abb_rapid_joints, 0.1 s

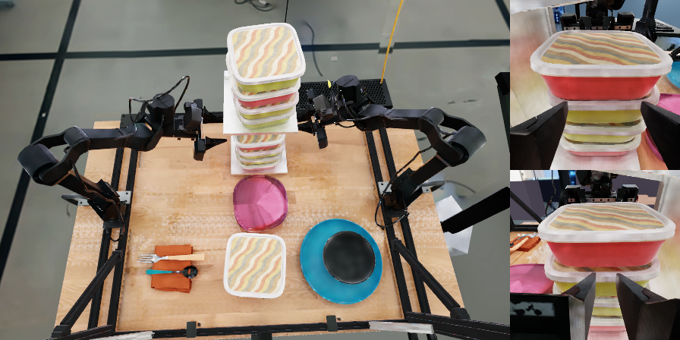R joints -53 90 42 21 -55 -21, 221 -124 185, -7 96 -27, 100 7 -4, 17. L joints 44 88 38 30 38 12, 203 98 189, 6 -96 -27, -100 -7 2, 65. Camera -256 16 968, 38 -2 -92, -4 -100 0
T_ROB_R: MoveAbsJ [-53.2,90.5,42.0,20.9,-54.6,-21.0], vmax, fine, tool0;
T_ROB_R: g_MoveTo 17.2;
T_ROB_L: MoveAbsJ [44.2,88.0,37.7,29.7,38.4,12.0], vmax, fine, tool0;
T_ROB_L: g_MoveTo 65.2;

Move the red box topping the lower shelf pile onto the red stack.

T_ROB_R: MoveAbsJ [-51.6,91.6,42.7,22.5,-53.2,-19.5], vmax, fine, tool0;
T_ROB_R: g_MoveTo 16.6;
T_ROB_L: MoveAbsJ [43.1,89.0,38.6,30.2,37.1,11.2], vmax, fine, tool0;
T_ROB_L: g_MoveTo 65.5;
